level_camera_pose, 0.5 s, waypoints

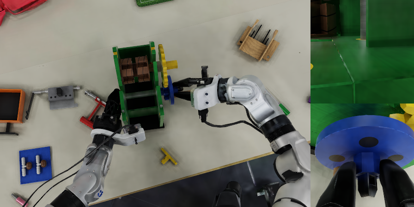R 54 764 234, -89 43 14, -12 -54 84, 19. L -91 764 211, 22 24 95, 0 97 -24, 32. Camera 835, 0 97 25, 100 0 0
R514691309411543514488446584019 L477691303522524595500597476032

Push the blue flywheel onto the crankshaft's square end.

R514691309411543514488446584000 L477691302522524595500597476047
